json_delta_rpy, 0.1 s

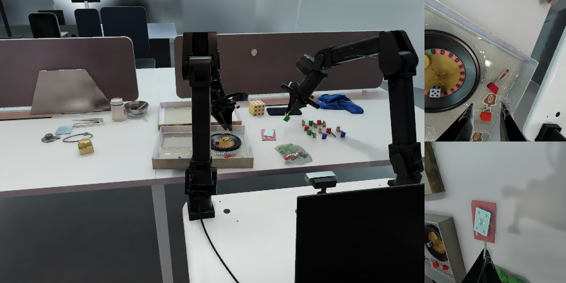R 398 -86 97, 16 46 -87, -22 -84 -49, 1. L 280 178 110, -28 -29 -92, -88 -31 37, 29. Camera -619 366 559, 87 -13 -48, -15 -99 0

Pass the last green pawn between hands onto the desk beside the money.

{"right": {"position": {"x": 4.9, "y": -4.7, "z": -1.3}, "rotation": {"roll": -2.1, "pitch": 0.5, "yaw": 0.9}, "grip": 0.00}, "left": {"position": {"x": -2.7, "y": 12.2, "z": -1.5}, "rotation": {"roll": 0.0, "pitch": -1.2, "yaw": -2.6}, "grip": 0.32}}
